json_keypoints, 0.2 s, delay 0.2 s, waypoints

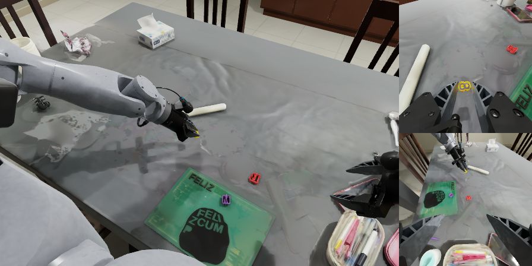R 417 -359 229, 17 68 -71, 97 -25 0, 82. L 513 59 63, 46 -45 -77, -72 -69 -2, 23. Camera 26 -221 714, 58 31 -76, 48 -88 0
{"right": {"points": [396.0, -441.3, 313.6, 367.5, -346.6, 228.6, 466.3, -371.8, 228.5]}, "left": {"points": [458.7, 113.5, 154.7, 497.8, 43.9, 62.5, 529.1, 74.1, 63.2]}}

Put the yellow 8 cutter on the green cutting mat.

{"right": {"points": [396.6, -441.6, 313.2, 367.6, -347.2, 228.0, 467.0, -372.4, 227.8]}, "left": {"points": [339.7, 80.6, 154.9, 385.7, 18.5, 62.6, 400.2, 32.3, 62.6]}}
